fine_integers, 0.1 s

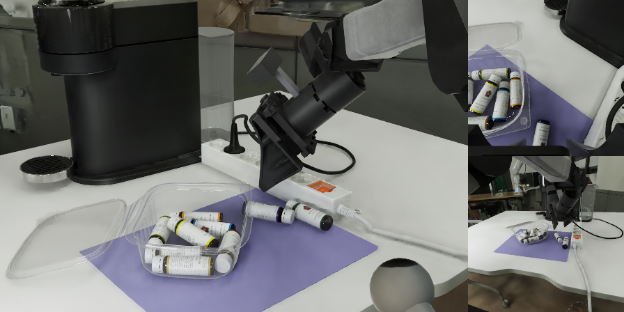R 573 -140 70, 58 44 -68, 63 -77 4, 54. Camera -28 394 421, 74 -57 -37, -61 -79 0
57287,-14029,7013,-25250,-9241,-11122,5439

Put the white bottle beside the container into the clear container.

56919,-13394,3286,-25105,-9026,-10510,5405
